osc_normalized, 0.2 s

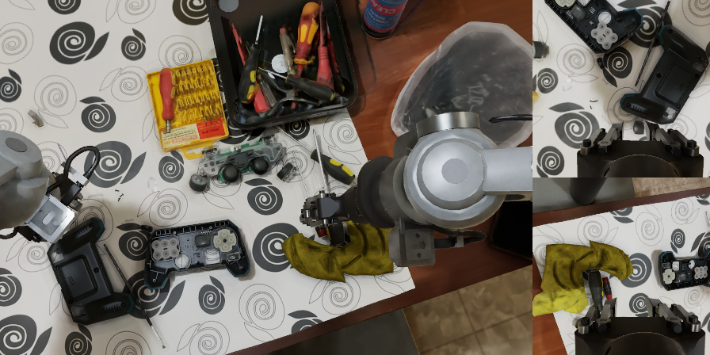R 325 -95 107, 12 32 -94, 20 92 34, 42. L 446 236 49, 0 -1 -100, -57 82 0, 32. Camera 231 11 999, 19 -6 -98, -33 -95 0

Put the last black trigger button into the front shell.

[0.000, 0.000, 0.000, 0.000, 0.000, 0.000, 0.04, 0.021, 0.031, -0.017, -0.001, 0.001, -0.022, 0.29]
